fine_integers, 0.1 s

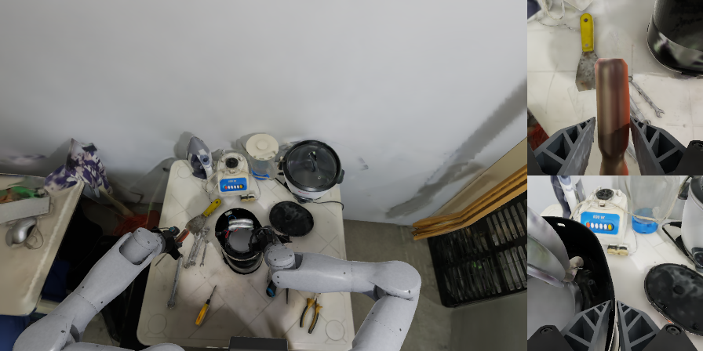R 448 4 235, 68 24 -70, 30 -95 -3, 5. L 412 325 190, 39 -19 -90, -67 -73 -13, 29. Camera 61 -3 1344, 49 1 -87, 4 -100 1
44773,421,23468,-27358,-4051,-11446,482,41185,32520,18985,28075,-11342,6887,2880

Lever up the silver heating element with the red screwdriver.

44799,430,23481,-27360,-4047,-11450,0,42558,33618,16248,29037,-9938,5104,0
